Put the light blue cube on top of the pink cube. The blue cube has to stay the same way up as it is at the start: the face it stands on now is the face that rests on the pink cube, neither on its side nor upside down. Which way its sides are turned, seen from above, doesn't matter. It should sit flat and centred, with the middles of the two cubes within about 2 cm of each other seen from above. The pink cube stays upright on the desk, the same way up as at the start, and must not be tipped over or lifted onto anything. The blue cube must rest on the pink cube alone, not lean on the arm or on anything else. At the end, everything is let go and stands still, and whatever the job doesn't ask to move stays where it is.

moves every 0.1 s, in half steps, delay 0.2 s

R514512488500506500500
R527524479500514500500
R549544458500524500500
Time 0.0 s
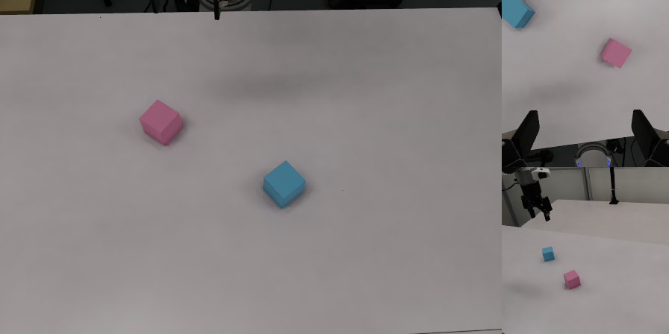C564 R478625370498600499401498512089e483578488

R565560441498532499500
R581578424498536499500
R589586414498538499500
R593592410499540497500
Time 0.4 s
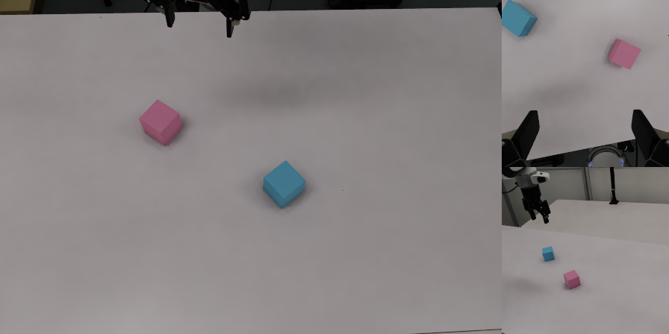C564 R484631366497600500402497522089e484580485

R592592407499540497500
R590594406499542497500
R588594407497542497500
R587600409497542497500
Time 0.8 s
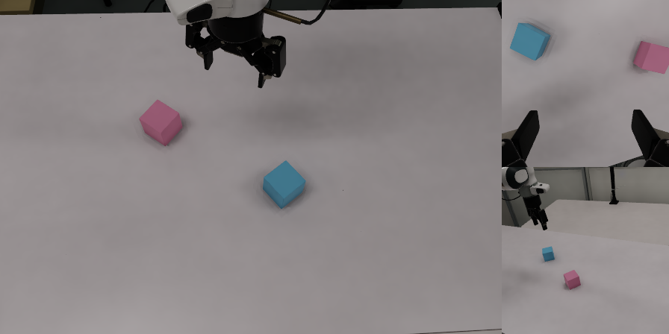C564 R497646355497600501408497539089e488585475

R584604412497542497500
R579610418497542497500
R573616422498542495500
R558612436498540495500
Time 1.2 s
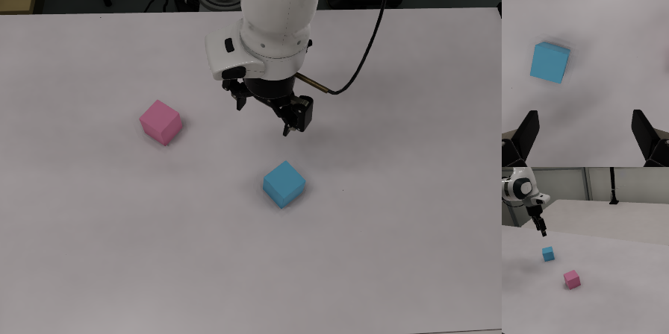C564 R509663345497600501417497556089e493593464

R544604447497540497500
R528582460497536497500
R519560471497534497500
R511530479497524497500
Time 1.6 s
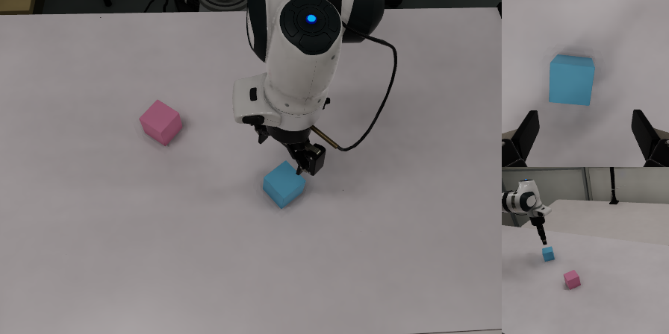C564 R516680338498600502427497568089e496602456

R509508484497516497500
R507496488497510497500
R509492489496508498500
R508492491496506498500
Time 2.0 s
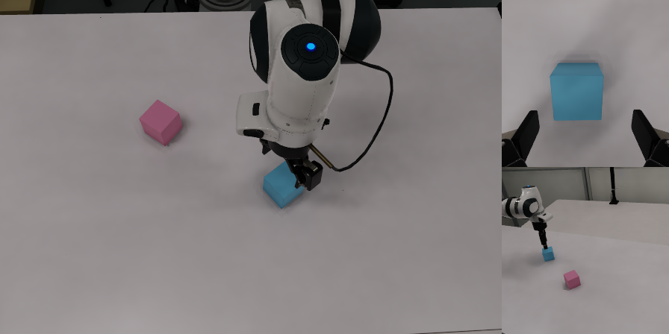C564 R517688336498600502435497576089e497605453

R508494491498506499500
R508494492
R504498495
hold
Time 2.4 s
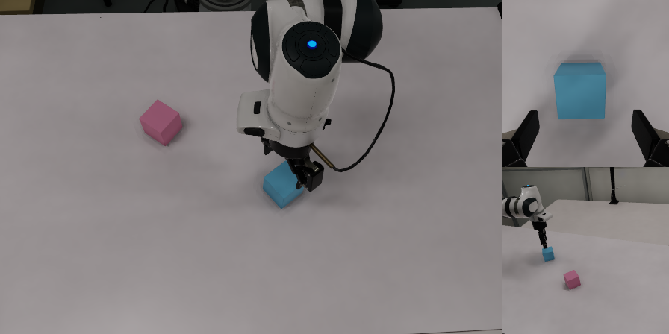C564 R518687335499600501437498578089e498605453

hold
hold
hold
hold
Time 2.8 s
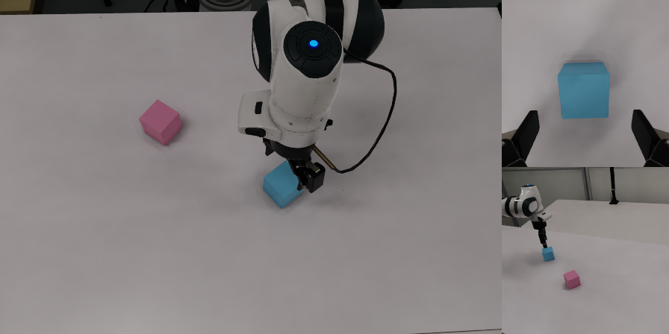C564 R519687334499600501438499578089e498606453

hold
R498498504
R498498504
hold
hold
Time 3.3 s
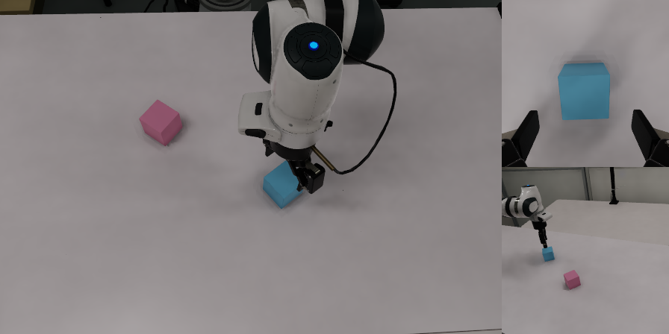C564 R519688334499600501438499579089e498606452

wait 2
R501514498
R501528498
R501552498
R502566496
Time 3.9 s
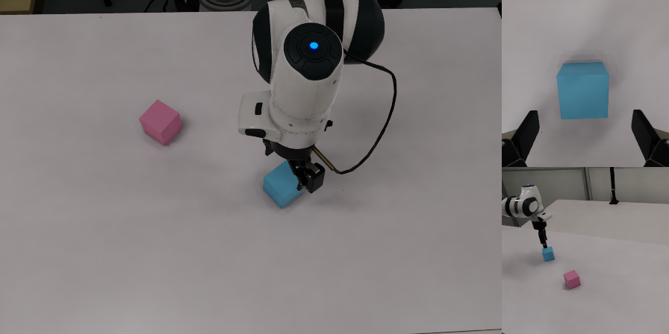C564 R519688335499600501438498578089e498606452

R502560494
R502556494
R502548496
R503540497
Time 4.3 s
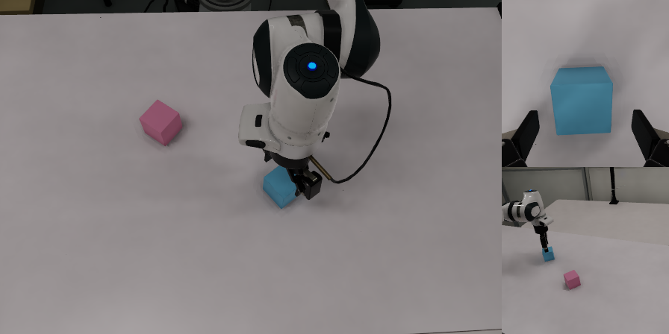C564 R518695335498600503438496578089e499609451

R503536499
R503530499
R503528499
R503526499
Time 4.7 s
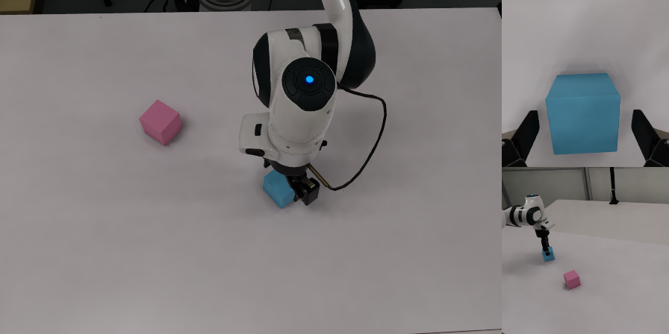C564 R518701334498600503438496579089e499611450

R503526499
R504526500
R504520500
R504514500494498498460
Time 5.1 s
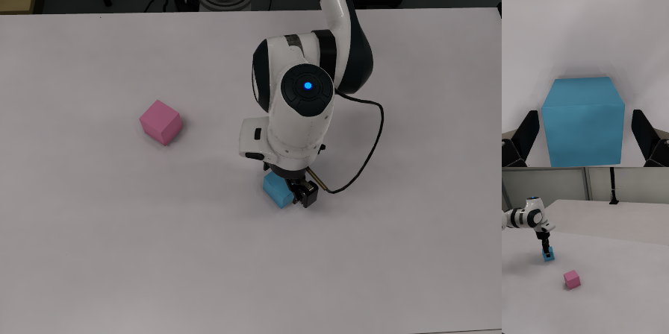C564 R518704334498600503438496579089e499611449

R504510500494498498460
R504506502494498498460
R504506502497498497460
R503504503497498497460
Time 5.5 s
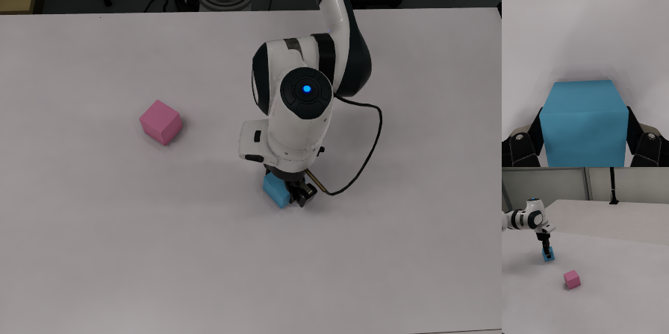C564 R518706334498600503438497579066e499612449

R503504503497498497460
R502504505496498498460
R502504505
R502504505
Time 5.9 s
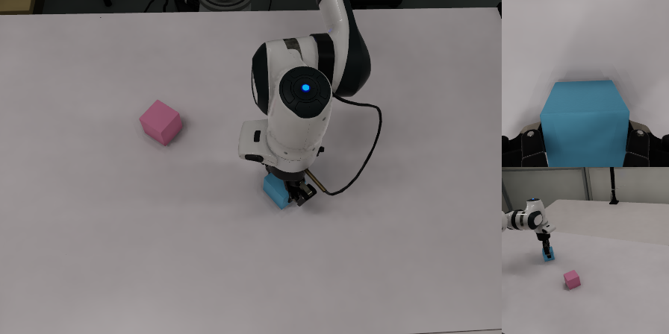C564 R518706334499600501439498579060e499611449

R502504505
R502504505
R502504505
R502504505
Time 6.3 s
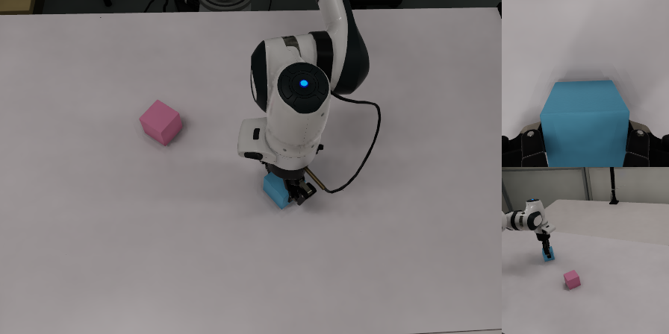C564 R518706334499600500438500579060e499610450

R502504505
R502506505
R502506505
R502506505
R502506505
R502506505
R500488504
R500470504
R494438508
R488406512
R460380526
R435368540
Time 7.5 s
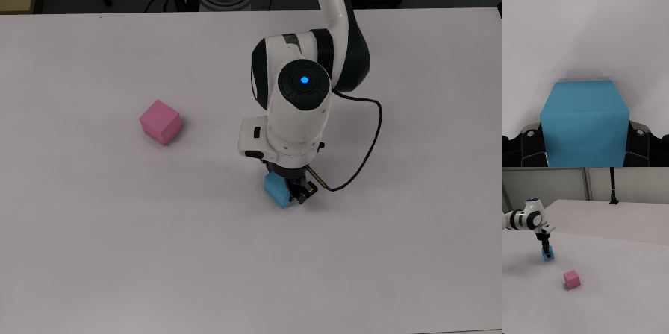C564 R519704334500600499438501578060e499609451

R400386555
R378410572
R364440583506500502490
R362458589506500501490
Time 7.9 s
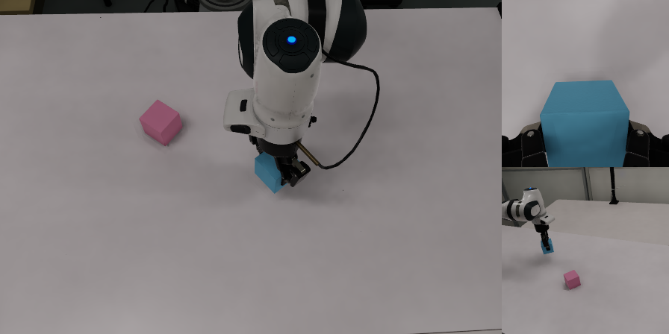C564 R514690336500600498438501578060e496602455

R364470589
R367478587
R369484583
R371486582
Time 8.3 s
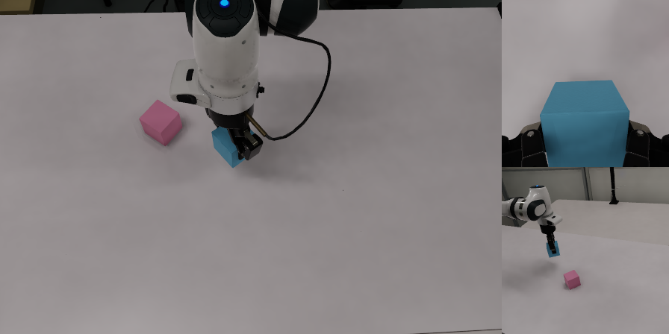C564 R491683348500600501438499579060e489591466

R373490578
R372492575
R384496568
R394498559
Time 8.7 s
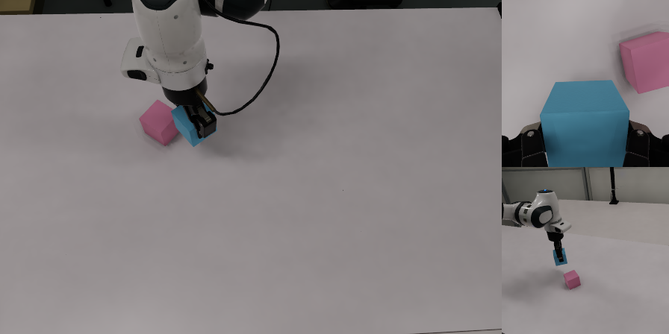C564 R472684360500600502438499579060e484585474

R417500545
R436500531
R461494516
R477488503
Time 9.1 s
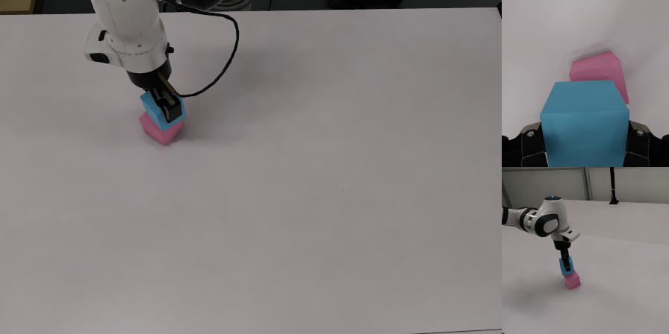C564 R457687369501600502439499579060e480582480

R486482496
R488478493
R488480493
R487486494
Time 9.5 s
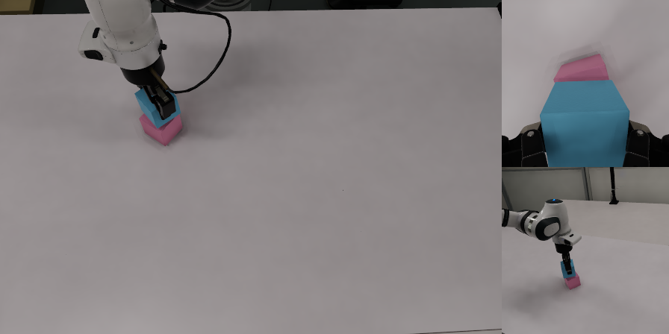C564 R455688371501600501438499579060e479581481

R489492495
R491498496
R494500498
hold
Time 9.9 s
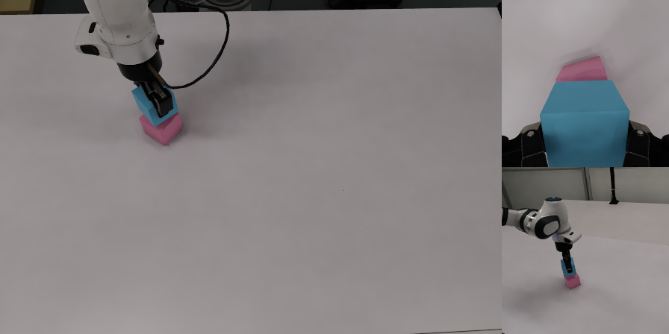C564 R453686370501600500438500578060e479581482

hold
hold
R501504498
R501504498
